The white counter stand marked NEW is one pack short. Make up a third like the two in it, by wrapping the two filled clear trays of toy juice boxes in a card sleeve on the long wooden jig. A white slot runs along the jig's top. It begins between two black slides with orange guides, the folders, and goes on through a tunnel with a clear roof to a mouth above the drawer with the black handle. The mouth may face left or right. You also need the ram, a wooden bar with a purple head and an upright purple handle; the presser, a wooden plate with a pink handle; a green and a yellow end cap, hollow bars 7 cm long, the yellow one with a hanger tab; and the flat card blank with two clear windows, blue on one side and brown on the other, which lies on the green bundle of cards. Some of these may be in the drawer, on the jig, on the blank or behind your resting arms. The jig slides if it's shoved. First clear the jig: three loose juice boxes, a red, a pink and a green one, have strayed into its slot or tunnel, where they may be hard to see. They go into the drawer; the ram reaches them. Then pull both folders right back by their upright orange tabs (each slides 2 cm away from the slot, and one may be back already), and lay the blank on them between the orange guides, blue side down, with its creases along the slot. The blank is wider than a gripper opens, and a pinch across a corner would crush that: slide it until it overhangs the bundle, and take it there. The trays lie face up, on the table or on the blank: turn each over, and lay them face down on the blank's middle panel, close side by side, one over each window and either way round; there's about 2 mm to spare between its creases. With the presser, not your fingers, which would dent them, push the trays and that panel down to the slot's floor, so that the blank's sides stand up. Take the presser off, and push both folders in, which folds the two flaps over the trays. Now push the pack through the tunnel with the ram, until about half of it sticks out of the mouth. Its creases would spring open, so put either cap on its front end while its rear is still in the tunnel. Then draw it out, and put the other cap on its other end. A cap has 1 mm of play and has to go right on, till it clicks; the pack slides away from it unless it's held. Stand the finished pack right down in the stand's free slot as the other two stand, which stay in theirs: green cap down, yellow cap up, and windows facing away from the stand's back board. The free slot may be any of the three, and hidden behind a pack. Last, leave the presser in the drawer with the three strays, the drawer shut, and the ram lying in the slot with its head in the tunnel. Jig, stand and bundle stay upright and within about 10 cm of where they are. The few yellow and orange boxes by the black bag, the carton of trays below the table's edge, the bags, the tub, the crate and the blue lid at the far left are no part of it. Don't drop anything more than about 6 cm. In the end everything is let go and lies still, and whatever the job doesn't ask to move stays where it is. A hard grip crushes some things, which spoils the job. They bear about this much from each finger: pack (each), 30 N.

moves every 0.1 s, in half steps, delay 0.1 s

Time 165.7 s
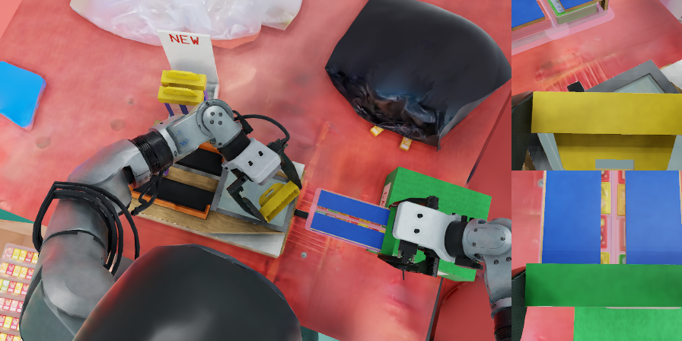C576 R554667266445581518530499595074e567610217 L515670277561546435427500432074e453633277

hold
R488480507499504498490 L495478504502494504490
R477460512498508494490 L491456508503490507490
R457434521495512493490 L477434527508472514490
R443420525492516492490 L473420544513456516490
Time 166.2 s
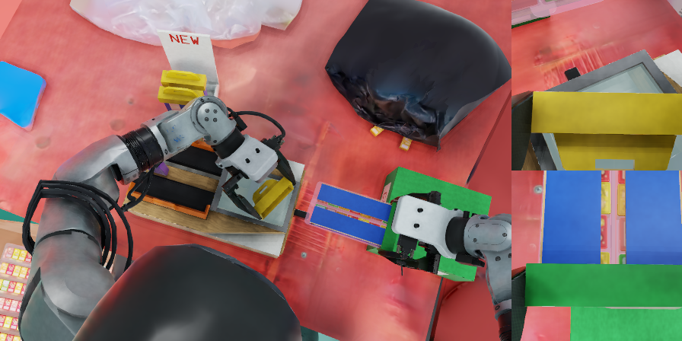C576 R552662268448583519533499594074e568606216 L512668279561552439431496428074e448630278

R448428520492516492490 L482418545517446519490
R457444512491514495490 L501422532515448520490
R477474503492510497490 L533442505508468509490
R492490501496506500490 L555462485503486501490
